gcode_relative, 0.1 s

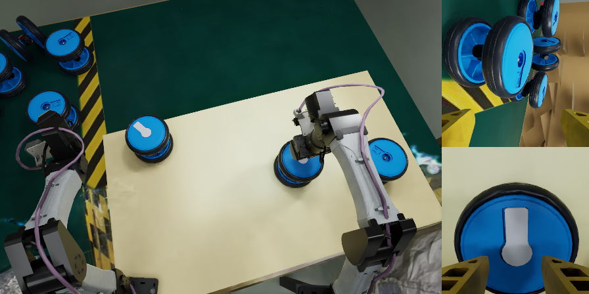R 412 -208 163, 12 4 -99, 31 -95 0, 41. L 452 537 171, 64 63 -44, 32 30 90, 67. Camera 109 26 956, 35 2 -93, 5 -100 0

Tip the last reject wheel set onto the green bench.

T1 G91 G1 X0.3 Y-0.1 Z-0.6 A0.0 B0.0 C0.0 S42.2
T2 G91 G1 X0.0 Y0.0 Z0.0 A0.0 B0.0 C0.0 S68.6
